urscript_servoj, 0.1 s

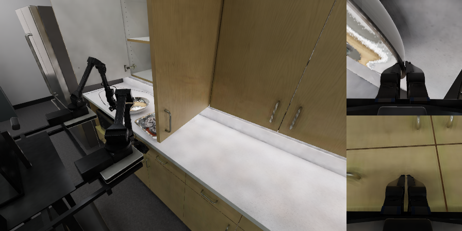R joints 50 69 33 40 -46 -166, 286 -108 -103, 60 0 -80, 2 100 2, 3. L joints 6 37 47 145 38 -42, 365 414 47, 52 42 -74, -85 23 -47, 7. Camera -228 -897 780, 61 59 -52, 70 -72 0
servoj([0.8785, 1.2018, 0.5691, 0.7012, -0.8086, -2.8936]) # right
rq_move(242) # right
servoj([0.0961, 0.6397, 0.8158, 2.5330, 0.6686, -0.7278]) # left
rq_move(228) # left

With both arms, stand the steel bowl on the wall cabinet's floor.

servoj([0.9136, 1.0797, 0.7055, 0.6680, -0.7962, -2.8204]) # right
rq_move(245) # right
servoj([0.1147, 0.6253, 0.8747, 2.5885, 0.7050, -0.7682]) # left
rq_move(255) # left
